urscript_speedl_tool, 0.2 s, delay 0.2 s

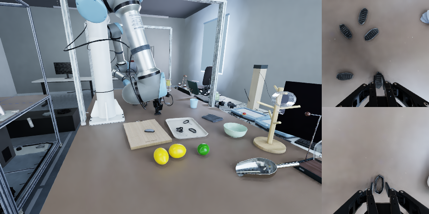R -27 444 1236, 1 100 0, 47 0 -88, 43. L -158 451 1499, 0 100 0, 100 0 2, 21. Camera 464, 0 31 95, 100 0 0

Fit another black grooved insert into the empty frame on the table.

speedl(in_tool([-0.016, -0.004, -0.002, -0.01, 0.68, 0.04]), a=5) # right
rq_move(133) # right
speedl(in_tool([0.000, 0.000, 0.000, 0.00, 0.00, 0.00]), a=5) # left
rq_move(255) # left
